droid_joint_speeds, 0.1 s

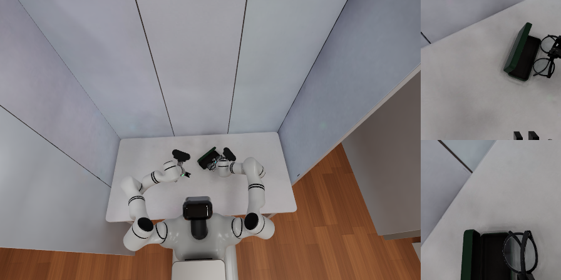R joints 76 90 -175 -69 -124 -37 -38, 472 -113 74, 46 6 -89, -71 -58 -40, 4. L joints -57 -96 111 107 129 104 -227, 357 88 217, 30 -10 -95, -47 -88 -6, 13. Camera -114 -33 1474, 48 -3 -88, -6 -100 0

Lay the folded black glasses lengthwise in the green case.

[0.01, 0.02, 0.01, 0.03, 0.03, 0.01, -0.03, 1.00, 0.00, 0.00, 0.00, 0.00, 0.00, 0.00, 0.00, 0.80]
